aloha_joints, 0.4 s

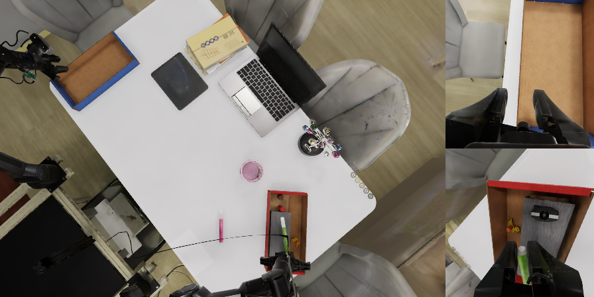R joints -25 138 -138 -1 68 109, 517 -518 106, 32 -18 -93, -72 59 -36, 11. L joints 50 114 -81 -26 53 62, 317 572 89, 44 1 -90, 0 -100 -1, 32. Camera 533 -142 1063, 6 7 -100, 77 -64 0
[0.879, 1.986, -1.414, -0.449, 0.923, 1.085, 0.36, -0.429, 2.408, -2.414, -0.020, 1.194, 1.905, 0.12]

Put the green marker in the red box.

[0.879, 1.986, -1.414, -0.449, 0.923, 1.085, 0.36, -0.429, 2.360, -2.224, -0.056, 1.045, 1.998, 0.11]
